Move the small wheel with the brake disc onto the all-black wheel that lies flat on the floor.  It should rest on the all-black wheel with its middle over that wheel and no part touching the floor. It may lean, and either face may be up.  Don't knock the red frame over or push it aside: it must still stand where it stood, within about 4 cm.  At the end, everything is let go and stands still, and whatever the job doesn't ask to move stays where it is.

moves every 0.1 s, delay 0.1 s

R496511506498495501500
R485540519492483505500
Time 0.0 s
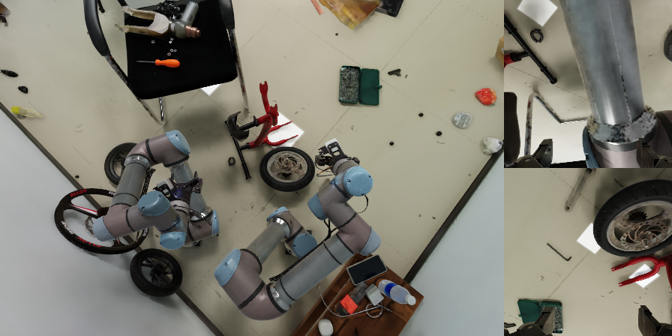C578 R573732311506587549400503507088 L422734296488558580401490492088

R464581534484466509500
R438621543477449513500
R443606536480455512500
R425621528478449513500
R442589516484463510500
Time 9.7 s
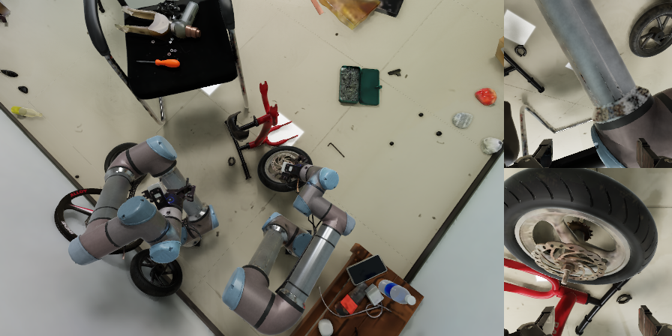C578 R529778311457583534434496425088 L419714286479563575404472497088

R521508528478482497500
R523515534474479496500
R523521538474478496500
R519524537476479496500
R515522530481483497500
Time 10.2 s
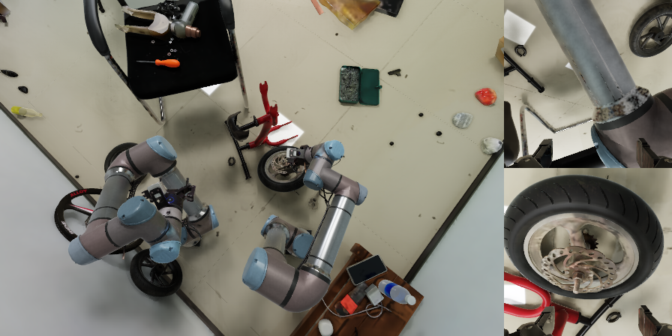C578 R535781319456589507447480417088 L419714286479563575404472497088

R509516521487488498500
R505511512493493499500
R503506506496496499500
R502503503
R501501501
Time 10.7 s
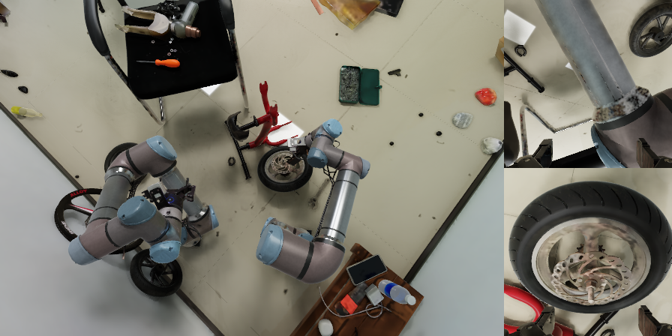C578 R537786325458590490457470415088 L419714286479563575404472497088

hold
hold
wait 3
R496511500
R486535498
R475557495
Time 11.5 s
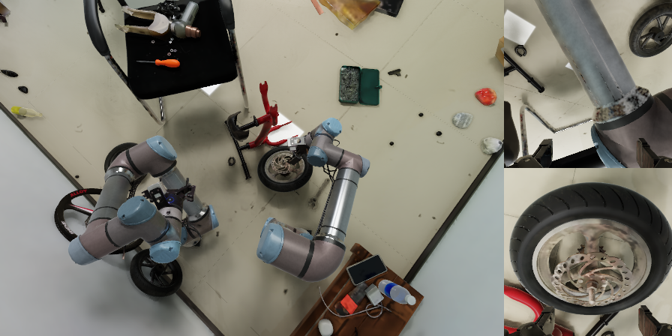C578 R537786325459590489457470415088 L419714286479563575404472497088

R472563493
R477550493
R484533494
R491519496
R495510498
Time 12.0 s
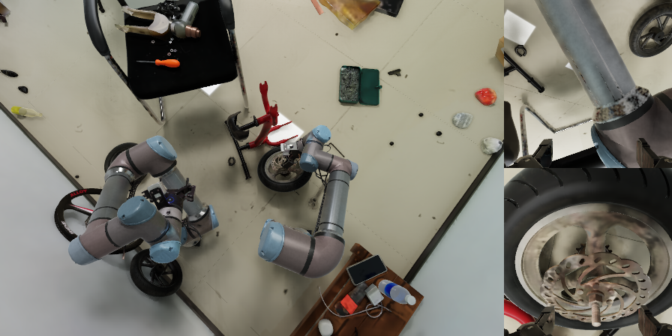C578 R531801324459590489457470415088 L419714286479563575404472497088

R497505499
R498502499
hold
hold
hold
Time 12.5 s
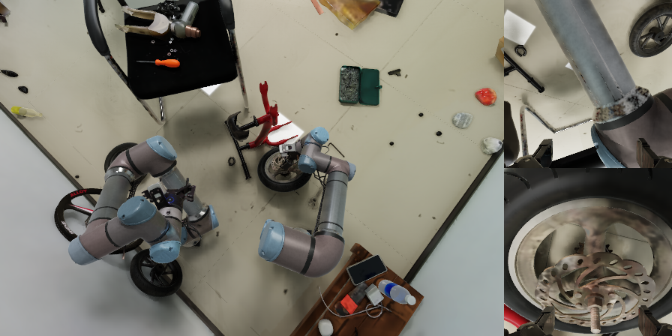C578 R530803323458590489457470415088 L419714286479563575404472497088

R501498501
R501498501
R501498501
R501498501
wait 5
R500501500500500500460
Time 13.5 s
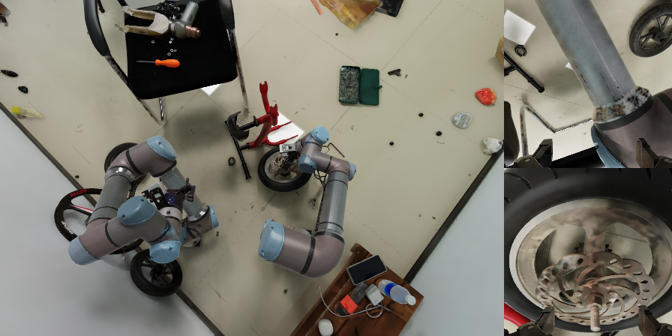C578 R530802323458590489457470415088 L419714286479563575404472497088

R500501500500500500460
R500501500500500500460
hold
R500501499500500500460
R500501499500500500460
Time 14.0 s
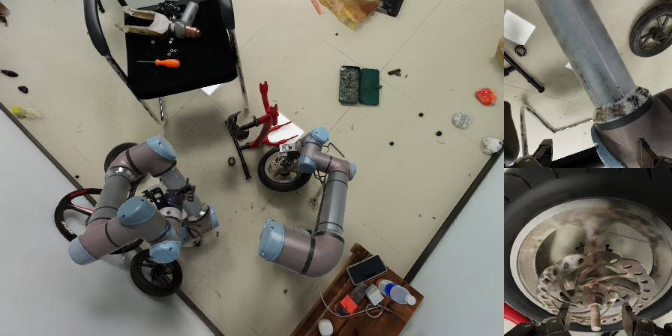C578 R530802323458590489457470415053 L419714286479563575404472497088

R500501499500500500460
R500500500500500500460
R500500500500500500464
R500500500500500500480
R500500500500500500490
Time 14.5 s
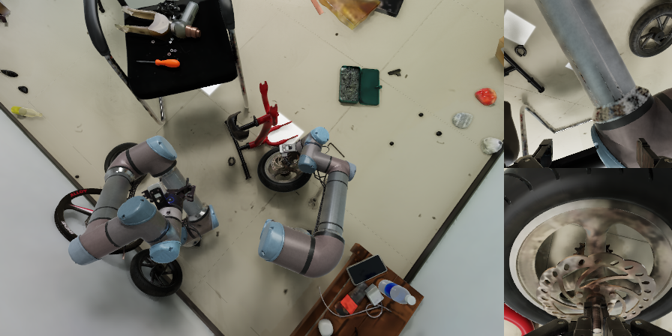C578 R530803323458590489457470415011 L419714286479563575404472497088

R500500500500500500490
R500499500500500500490
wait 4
R503493491508500503490
R507485483515500506490
R506486484515500506490
R505489488512500505490
R502494493507500503490
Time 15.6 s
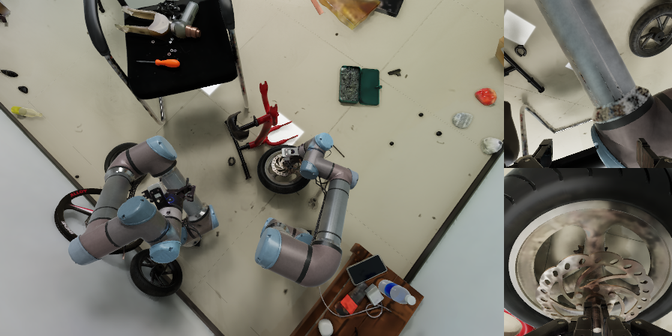C578 R531800320455589496458475413011 L419714286479563575404472497088

R501497497504500501490
hold
hold
hold
hold
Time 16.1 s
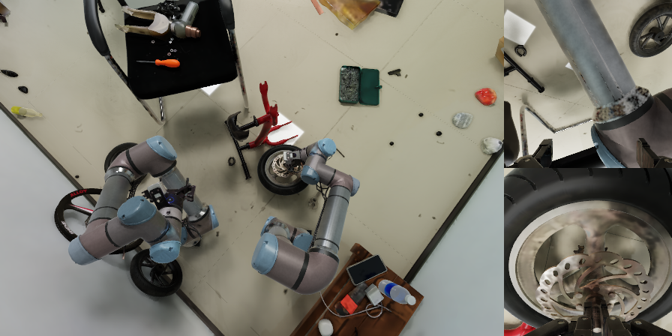C578 R532799319454589500459479411011 L419714286479563575404472497088

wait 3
R501496496503500502490
R503492492506500503490
R504488488509500504490
R505486485511500504490
R505486485511500504490
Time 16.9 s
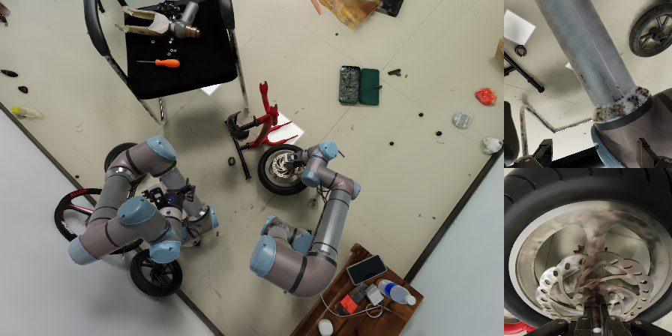C578 R532797317452588504459482411011 L419714286479563575404472497088

R504485486511500504490
R503483486510500504490
R502481487510499504490
R501480487510499504490
R501480487510499504490
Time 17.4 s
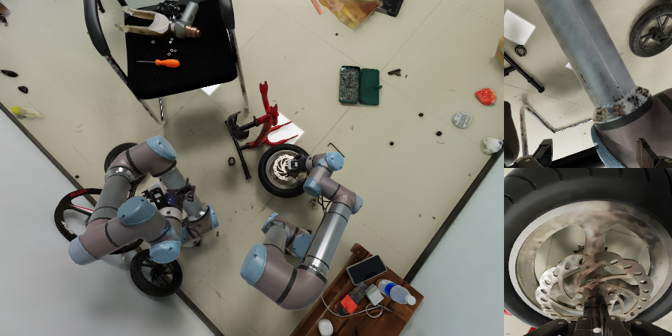C578 R534793313449585514460491409011 L419714286479563575404472497088

R501480487509499504490
R482472484507496503490 L499488497499501503500
R463464481505492503490 L498476494498502505500
R446457476503489502490 L497464495496503508500
R436451472502486502490 L495455496495503510500
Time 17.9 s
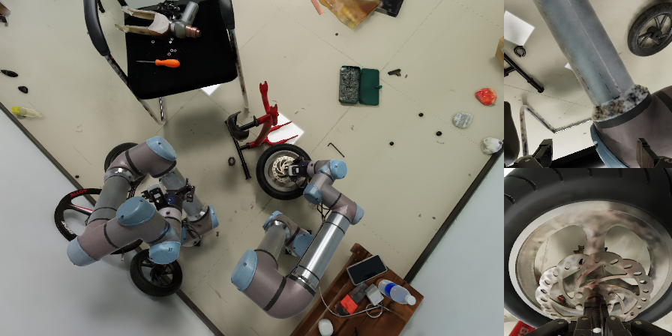C578 R530785309445581519463497407011 L419711285479563575405470498088

R431448468501485501490 L493451502495504512500
R447459474501488501490 L495461504496503509500
R446459472501488501490 L493461509496503510500
R445458470501488501490 L490459516496503510500
R440453466501486501490 L487455523495504512500
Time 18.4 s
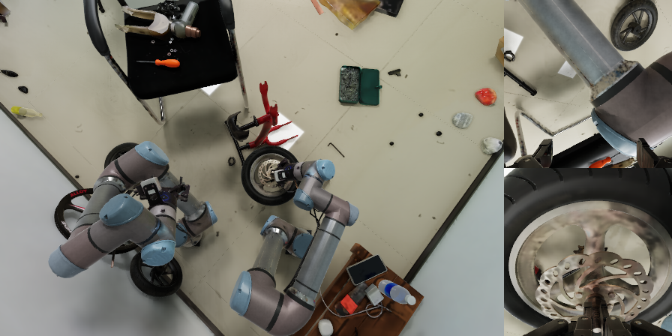C578 R512772301442580512476498403011 L417699286474564572408460502088

R435449462501485501490 L481451532494504513500
R449460470501488501490 L483461527496504510500
R448459468500488500490 L479460532496504510500
R447458466500488500490 L472458536496504511500
R442454462500486500490 L465454541495504512500
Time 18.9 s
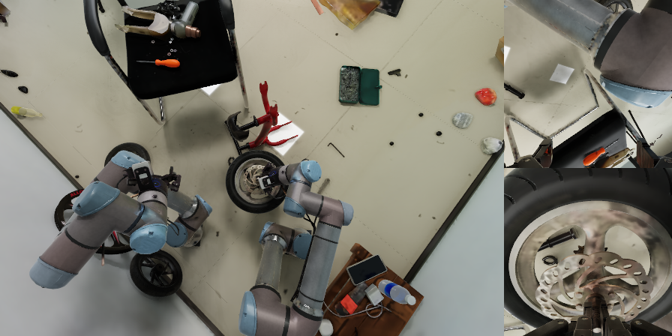C578 R495759291440580505490498401011 L413686294470564570414450508088

R438450458501485500490 L456450544495504513500
R452460467501488500490 L463461534496503510500
R450459466500488500490 L459460534496503510500
R449458464500488500490 L453459531496503509500
R443454461500487500490 L446454531496503510500
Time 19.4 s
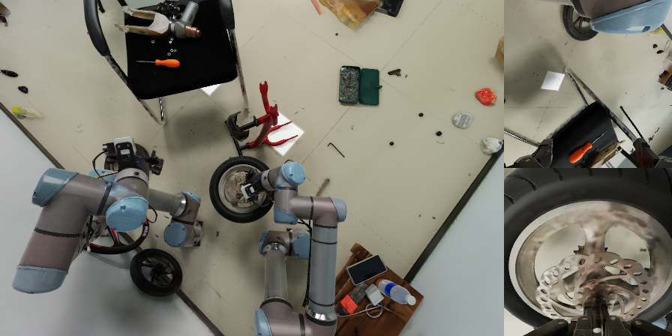C578 R479746280440580497503499400011 L402673305465564568421441514088

R439450457500485500490 L439450528496504510500
R452460466501488501490 L451460520497503508500
R451459465501488501490 L448459517497503508500
R449458463501488501490 L445458511497502508500
R444454460501486500490 L439454508497503509500
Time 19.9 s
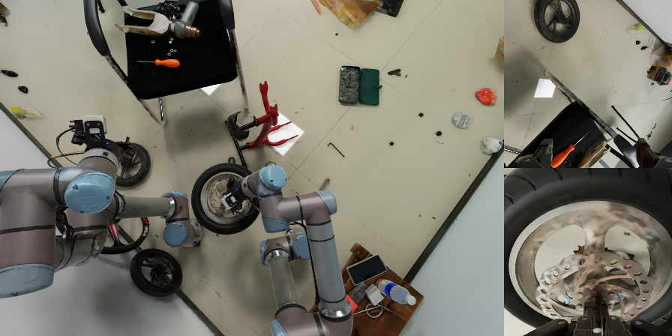C578 R463733269441580489517499401011 L386660312461564567427435520088

R440450456501485500490 L433450502497503510500
R439449455501485500490 L429448496496503510500
R453461465501488500490 L441457493497502508500
R468473476500492500490 L454467492498502506500
R482484486500496500490 L467476492499501504500
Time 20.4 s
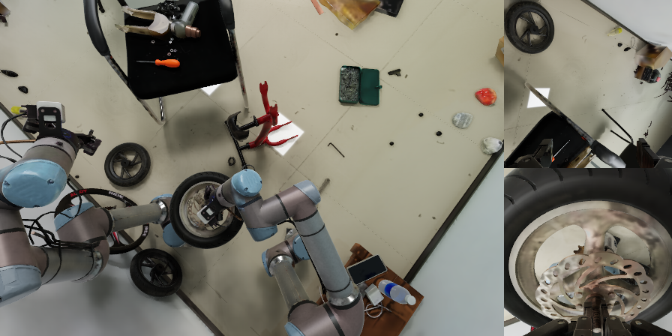C578 R446719257443580481531500405011 L368647313457563565434429525088

R491492494 L477483493499501503500
R496496497 L483488494
R498498499 L487490495
L489492496500500502500
L490493496
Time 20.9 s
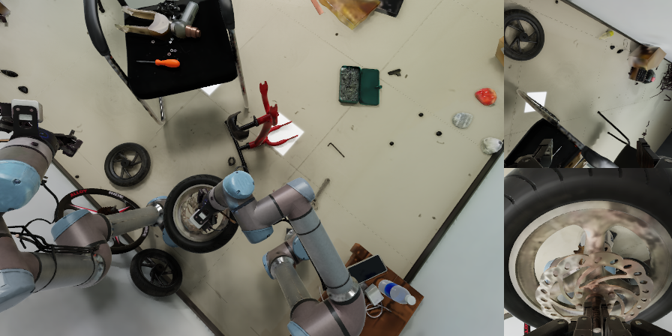C578 R443717254444580480533499406011 L360642311456562565437427526088

L491494497
L492495497
L493495497499501501500
L494495497
L494496498
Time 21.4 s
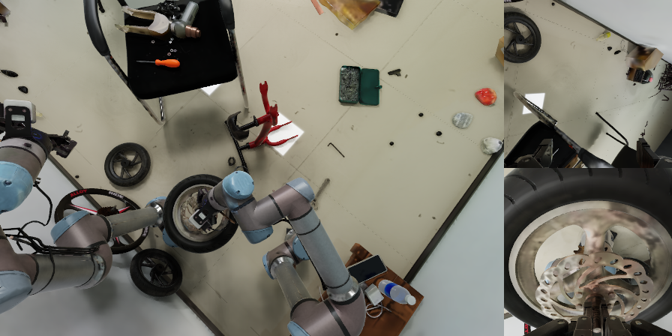C578 R443716254443580480533500406011 L358640310455561565438426526088

L495497498
L495497498
L495497498
L496497498
L496498498
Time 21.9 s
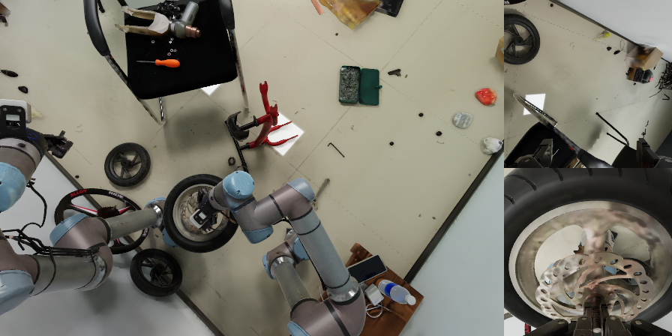C578 R443717254443580480533500406011 L357639310455562565438426527088

L496498498500500501500
L496498498
L496498498
L496497498
L496497498
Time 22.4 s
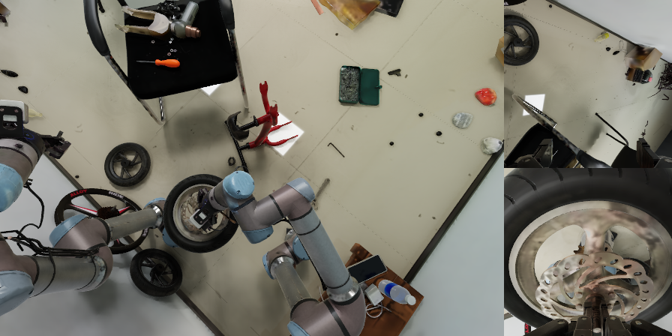C578 R443717254443580480533500406011 L356638309455561565439426527088

L496497498
L496497498
L497498499
L498499499
hold
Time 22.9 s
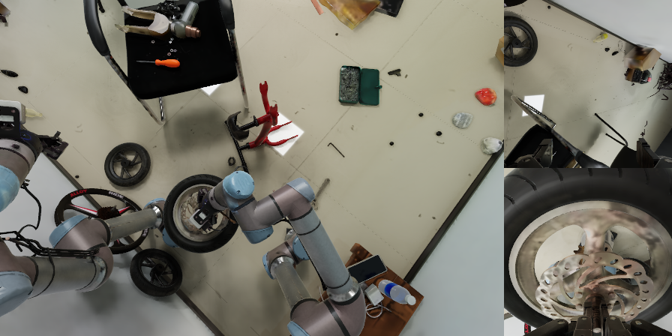C578 R443717254443580480533500406011 L355637309455561565439426527088

hold
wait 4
R498499504
R492498513502500500490
R482497528503500499490
R468496547506501498490
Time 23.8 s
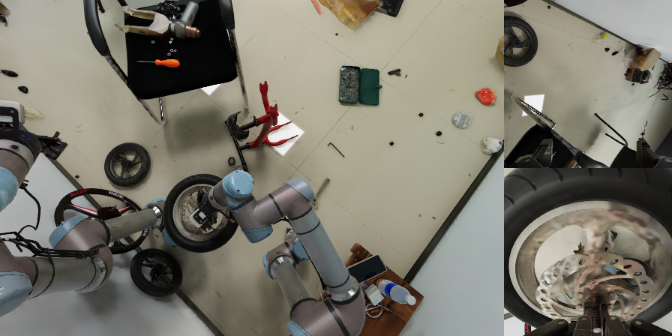C578 R442717255444580480533500406011 L354637309455561565439426527088

R453498566508501497490
R436501583510502496490
R418507598512503496490
R432507579510503497490
R418514587511504497490
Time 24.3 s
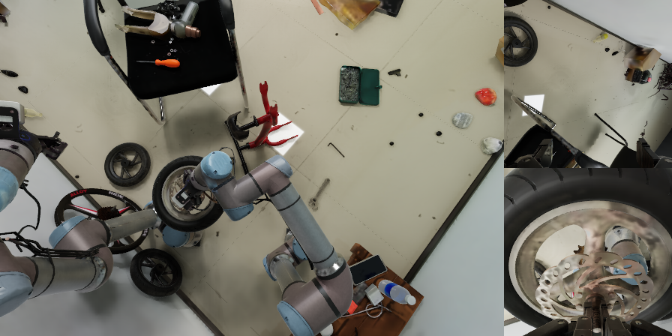C578 R427716275446583487532506405011 L354637309455561565439426527088

R404524592512505498490
R420521574510504498490
R403532581512505499490
R387545584513506500490
R407538567511505501490
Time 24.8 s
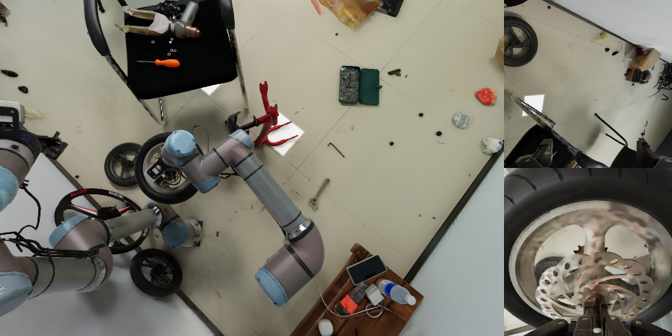C578 R402722300448585499528516405011 L354637309455561565439426527088

R391551570512506502490
R419540549509505502490
R403554551510506503490
R389568550511507504490
R409557539510506504490
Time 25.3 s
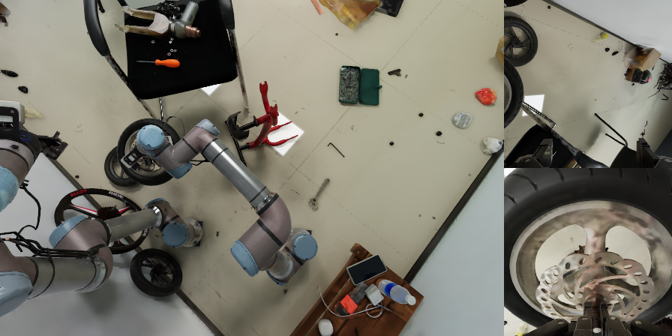C578 R372736319447584511522526406011 L354637309455561565439426527088

R398570536511507505490
R395579530511508506490
R417564521509506506490
R415572516509507507490
R418575509508507507490
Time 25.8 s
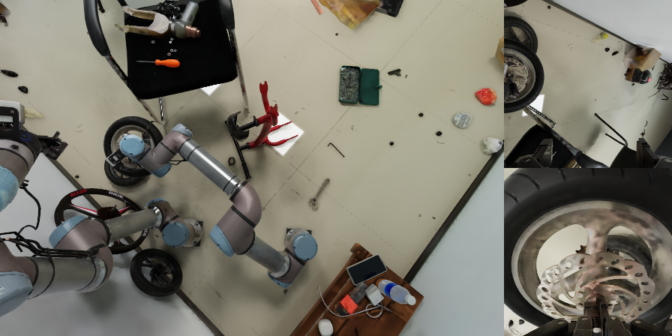C578 R342758330444580523514537408011 L354637309455561565439426527088

R420578504508507508490
R427576500507506508490
R440566497506505507490
R457550496505504505490
R473532497504503504490
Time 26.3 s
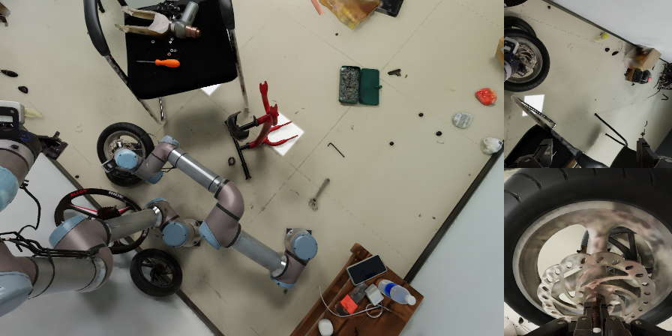C578 R319780331440573532506544410011 L354637309455561565439426527088

R485517498502502502490
R492507500
R496502501
R498499501
hold
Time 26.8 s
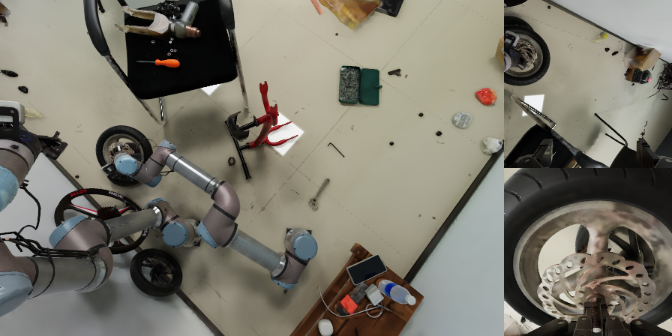C578 R314787330439571535503546411011 L354637309455561565439426527088

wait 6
R500501500
R500502500
R500503500
R500504500
R500505500
R500505500
R500506500
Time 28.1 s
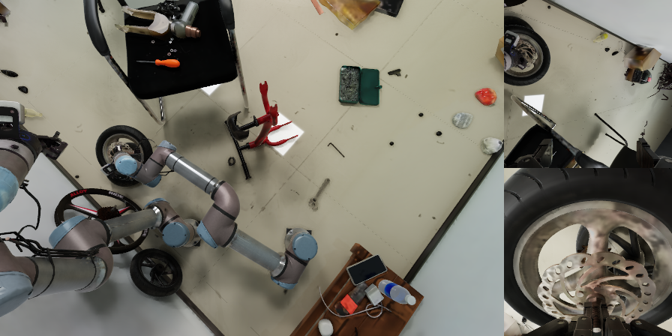C578 R314787330439571535503546411011 L354637309455561565439426527088

R500506500
R500505500
R500505500
R500505500
R500506500
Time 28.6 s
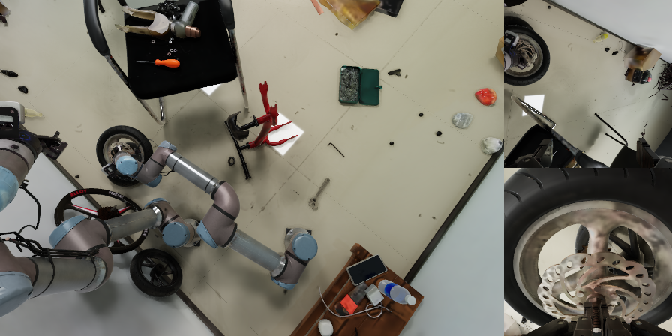C578 R314788330439571535502546411011 L354637309455561565439426527088

R500506500
R500506500
R500505500
R500505500
R500505500
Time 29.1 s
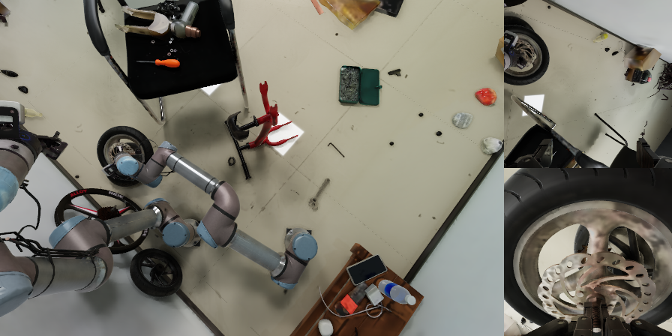C578 R314789330439571535502546411011 L354637309455561565439426527088

R500506500
R500506500
R500500500
hold
hold
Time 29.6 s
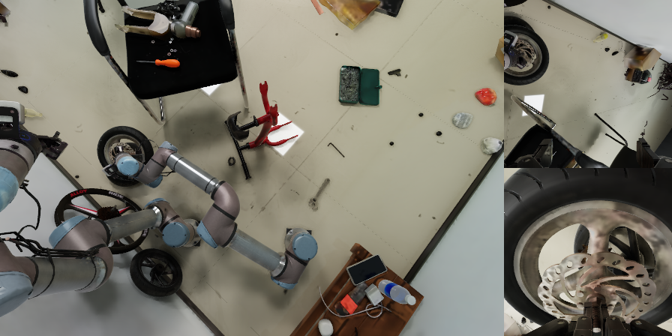C578 R314790330439571535502546411011 L354637309455561565439426527088

hold
hold
R500500500500500500529
R500501500500500500529
R500501500500500500529
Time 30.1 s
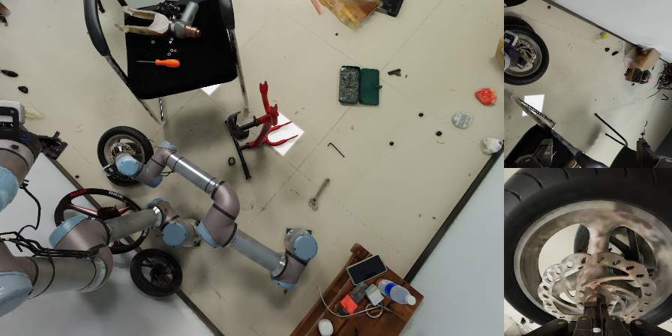C578 R314789330439571535503546411011 L354637309455561565439426527088

R500501500500500500529
R500502500500500500519
R500502500
R500502500
R500503500
